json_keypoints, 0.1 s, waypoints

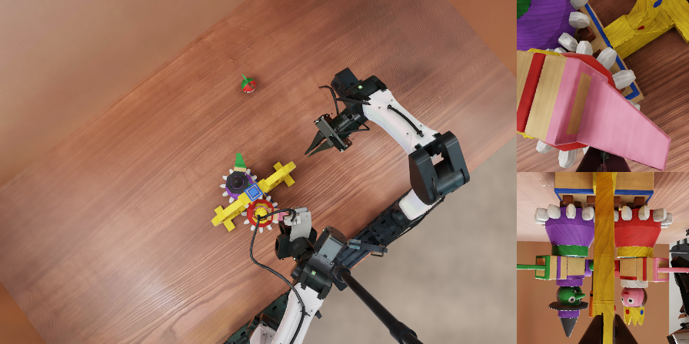R 293 -136 162, -2 88 -47, -100 -1 2, 5. L 190 37 120, 67 -3 -74, -44 -82 -37, 0. Camera 253 65 1273, 7 -6 -100, -61 -79 0
{"right": {"points": [294.9, -242.2, 218.0, 305.7, -136.2, 161.3, 280.4, -136.4, 161.8]}, "left": {"points": [108.6, 40.2, 208.9, 185.1, 28.7, 116.7, 194.0, 45.0, 124.1]}}

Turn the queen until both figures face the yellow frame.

{"right": {"points": [295.0, -241.5, 218.1, 305.4, -135.5, 161.3, 279.8, -135.7, 161.9]}, "left": {"points": [130.9, -3.9, 219.6, 207.7, -2.6, 126.9, 221.0, 4.3, 140.2]}}
